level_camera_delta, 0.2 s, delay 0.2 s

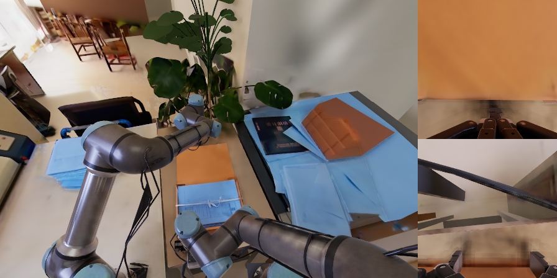R -74 885 189, 0 100 0, -99 0 -12, 88. L -75 878 770, 0 100 -1, -99 0 -12, 0. Camera 898, -2 74 67, 100 2 0

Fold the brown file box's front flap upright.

R500503495500500500500 L500500500500500500499
